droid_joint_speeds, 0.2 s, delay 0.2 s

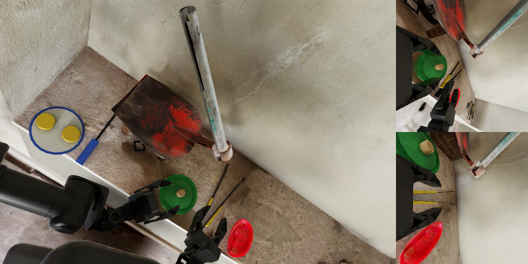R joints 42 -28 10 -110 -24 -21 -38, 308 -376 70, 89 -39 -23, -40 -92 0, 61. L joints -49 21 -104 -102 51 1 36, 322 -211 93, 52 -79 -34, -84 -55 0, 65. Camera 144 53 1004, 40 -29 -87, 19 -90 39

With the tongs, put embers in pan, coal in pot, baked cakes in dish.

[0.00, 0.00, 0.00, 0.00, 0.00, 0.00, 0.00, 0.36, 0.07, -0.25, 0.04, 0.43, 0.00, -0.09, -0.15, 0.31]
